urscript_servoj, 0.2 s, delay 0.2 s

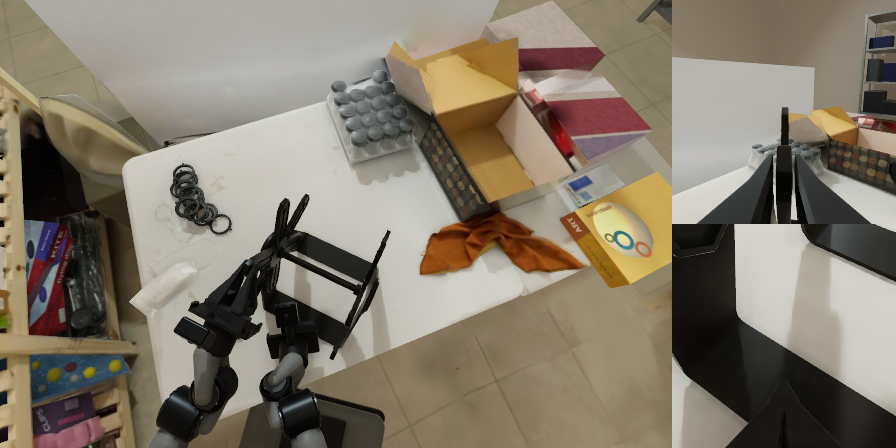R joints 20 -2 -37 -98 -7 37 15, 471 103 17, 71 28 -64, 37 -93 0, 0. L joints 31 26 -4 -136 10 -9 0, 507 153 284, 94 -20 27, -21 -98 0, 13. Torso joints 607. Base. Camera 426 -4 804, 33 7 -94, 23 -97 1
servoj([0.3510, -0.0301, -0.6504, -1.7174, -0.1270, 0.6385, 0.2534]) # right
rq_move(255) # right
servoj([0.5466, 0.4497, -0.0780, -2.3699, 0.1795, -0.1647, 0.0023]) # left
rq_move(218) # left
set_torso([0.607])
set_base([0.000, 0.000, 0.0000])

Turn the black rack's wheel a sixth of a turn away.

servoj([0.3541, -0.0194, -0.6496, -1.7066, -0.1260, 0.6495, 0.2508]) # right
servoj([0.5013, 0.4447, -0.0657, -2.4949, 0.2092, 0.1971, 0.0310]) # left
rq_move(255) # left
set_base([0.000, 0.000, 0.0008])
